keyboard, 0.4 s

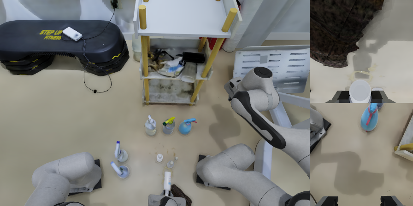R 440 814 414, 1 100 0, -38 0 93, 46. L 78 1073 -26, 10 70 71, -99 5 9, 21. Camera 1148, 1 89 46, 100 -1 0

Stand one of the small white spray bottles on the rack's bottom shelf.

R> x1 L> a1 r34 w9 k4 q23 l23 x21
